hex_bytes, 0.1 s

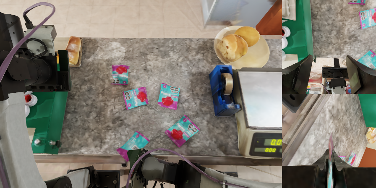R -43 696 35, -80 59 14, -45 -74 50, 4. L -240 470 219, -2 86 50, 100 2 0, 65. Camera 800, 0 93 36, 100 1 0

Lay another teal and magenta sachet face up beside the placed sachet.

7CE9548347BE7F69E7FFF8008008008008008003D7
